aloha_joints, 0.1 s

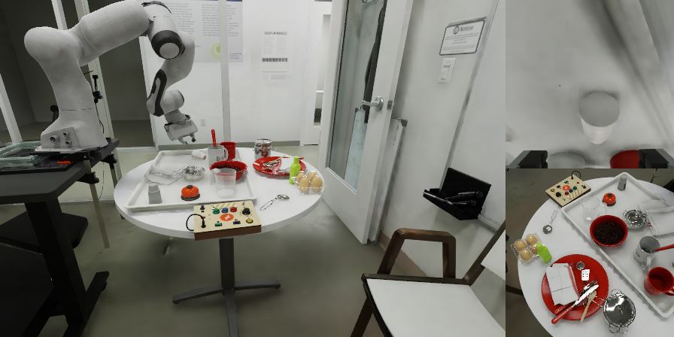R joints -4 68 50 -123 -110 104 21, 359 328 96, 47 -32 -82, 57 82 1, 60. Camera 441 -1025 441, 18 92 -35, 98 -19 0
[-0.064, 1.188, 0.875, -2.138, -1.914, 1.820, 0.367, 0.77]

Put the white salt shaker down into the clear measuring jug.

[-0.044, 1.204, 0.874, -2.115, -1.906, 1.809, 0.362, 0.80]
